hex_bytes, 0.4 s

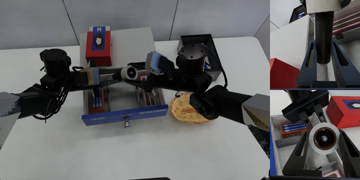R -13 472 307, -93 23 30, 26 -20 94, 44. L -53 519 325, 94 22 27, 13 48 -87, 24. Camera 686, 0 88 47, 100 0 0

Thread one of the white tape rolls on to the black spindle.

7A97FD878800800800A97800800800800800800E05
